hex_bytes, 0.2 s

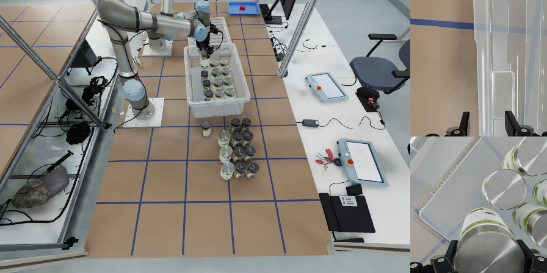R -15 805 1119, 1 100 0, 72 0 -69, 67. L -10 900 1934, 0 100 -1, 10 -1 -99, 44. Camera 997, -1 87 50, 100 2 0

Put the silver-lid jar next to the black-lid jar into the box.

7FC80697E800800800B368008008008008008007EF
